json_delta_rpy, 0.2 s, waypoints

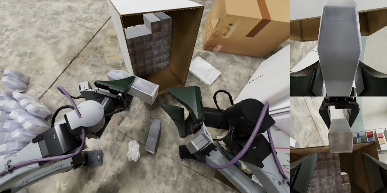R 176 -93 378, 21 98 -1, 24 -4 97, 86. L 246 22 365, 90 -38 -20, 23 2 97, 49. Camera 54 -6 728, 37 -4 -93, -5 -100 3

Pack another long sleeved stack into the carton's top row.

{"right": {"grip": 1.00}, "left": {"position": {"x": -0.1, "y": 0.0, "z": -4.9}, "rotation": {"roll": 0.7, "pitch": 0.3, "yaw": -0.1}, "grip": 0.08}}
